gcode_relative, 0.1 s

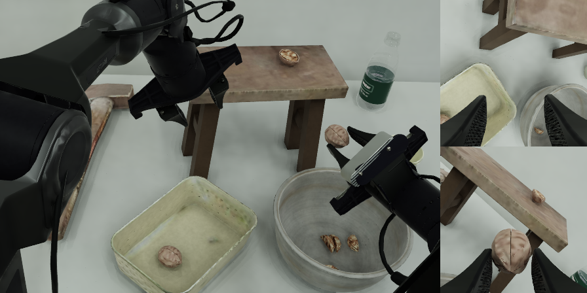R 323 -95 203, 93 34 -17, 37 -73 57, 31. L 364 108 227, 33 -37 -87, 22 -86 45, 45. Camera -234 214 718, 72 -17 -68, -12 -98 13

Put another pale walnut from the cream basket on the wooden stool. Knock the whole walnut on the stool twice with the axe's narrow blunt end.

T1 G91 G1 X0.0 Y0.0 Z0.0 A0.0 B0.0 C0.0 S18.5
T2 G91 G1 X-2.6 Y-9.2 Z2.4 A-0.9 B0.9 C0.2 S44.5
